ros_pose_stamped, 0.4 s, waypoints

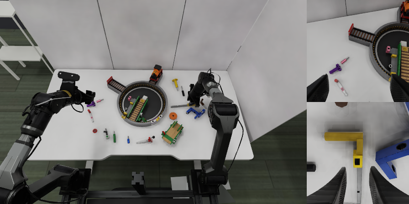R 425 -272 46, -2 16 -99, -99 -12 0, 27. L 304 245 302, 65 -15 -74, -20 -98 3, 72. Camera -106 -36 939, 51 -2 -86, 1 -100 3
right_pose: {position: {x: 0.4250, y: -0.2719, z: 0.0464}, orientation: {x: -0.746, y: 0.661, z: 0.058, w: 0.052}}
right_gripper: {position: 0.0273}
left_pose: {position: {x: 0.3045, y: 0.2449, z: 0.3023}, orientation: {x: 0.929, y: -0.088, z: 0.357, w: 0.048}}
left_gripper: {position: 0.0724}

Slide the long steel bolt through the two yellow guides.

right_pose: {position: {x: 0.4245, y: -0.2697, z: 0.0166}, orientation: {x: -0.747, y: 0.661, z: 0.056, w: 0.054}}
right_gripper: {position: 0.0263}
left_gripper: {position: 0.0729}
